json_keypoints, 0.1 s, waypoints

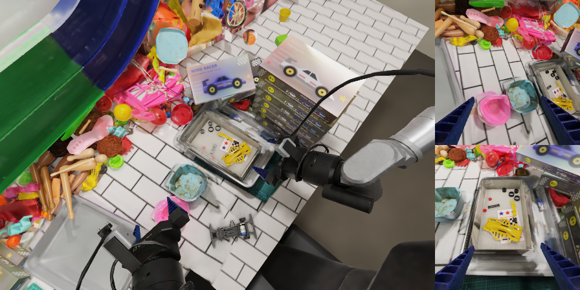R 337 -217 110, 80 12 -59, 15 -99 0, 103. L 439 123 225, 72 -31 -62, -16 -95 29, 103. Camera 310 38 771, 22 -26 -94, -76 -66 1
{"right": {"points": [241.1, -231.9, 180.2, 327.4, -156.1, 109.4, 346.4, -278.0, 109.7]}, "left": {"points": [352.8, 159.9, 299.4, 429.8, 64.7, 242.7, 449.2, 181.4, 207.5]}}

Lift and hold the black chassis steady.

{"right": {"points": [241.0, -232.4, 180.3, 327.0, -156.6, 109.3, 346.4, -278.4, 109.8]}, "left": {"points": [344.4, 96.4, 287.3, 409.8, -7.8, 231.8, 417.5, 100.9, 173.9]}}
